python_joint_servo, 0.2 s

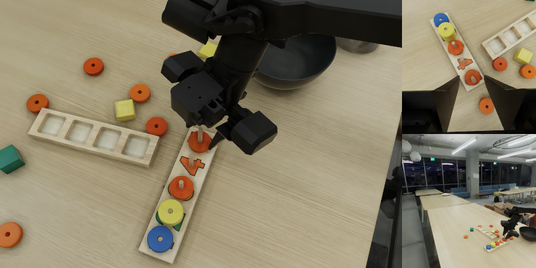R joints -22 133 119 -67 -23 -67, 479 -121 51, 29 31 -91, 73 -68 0, 48. Camera 456 129 549, 4 -44 -89, -100 -9 -1
arm.servo_j([-0.386, 2.329, 2.085, -1.167, -0.408, -1.170])
arm.gripper.move(0.048)

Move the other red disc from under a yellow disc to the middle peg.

arm.servo_j([-0.386, 2.331, 2.083, -1.162, -0.409, -1.175])
